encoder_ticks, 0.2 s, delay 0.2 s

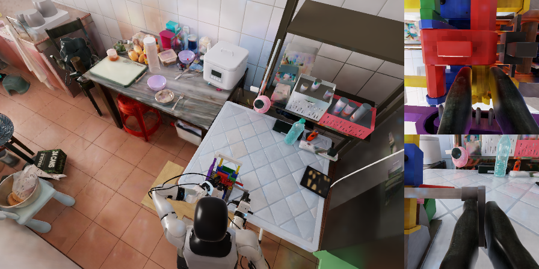R joints 9 -23 30 -23 10 -10 -52, 253 -185 113, 93 -36 0, -36 -93 -1, 7. L joints -88 52 -94 -28 -14 43 5, 319 -37 130, 64 -61 -48, -46 19 -87, 17. Camera -139 36 1199, 57 3 -82, 8 -100 2
2154,1792,2388,1784,2165,1929,1454,7,1051,2635,973,1725,1885,2537,2109,17

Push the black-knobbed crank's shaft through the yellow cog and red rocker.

2139,1810,2401,1788,2152,1944,1443,0,1051,2635,973,1723,1885,2540,2110,0
